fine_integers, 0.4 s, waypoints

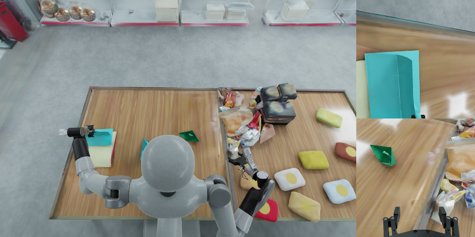R 253 -432 225, 74 31 -59, 39 -92 0, 69. L 493 582 143, 46 3 -89, 88 4 46, 8. Camera -138 -32 1418, 50 -2 -87, -2 -100 1
25321,-43213,22549,-26060,-5293,-13146,6940,49293,58215,14314,19149,19997,4987,839

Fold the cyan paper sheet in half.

25321,-43213,22549,-26060,-5293,-13146,6940,51922,58134,11779,19042,19890,5116,0
